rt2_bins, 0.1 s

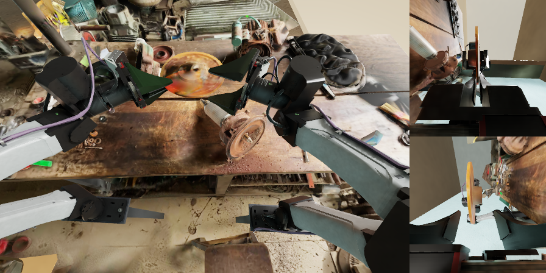R 290 -73 288, 42 91 -1, -7 2 -100, 87. L 279 45 303, 57 -82 -2, 3 -1 100, 6. Camera -18 -68 613, 44 4 -89, 5 -100 -2

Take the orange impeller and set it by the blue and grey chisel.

0 128 128 129 128 128 128 0 128 128 128 127 128 127 255
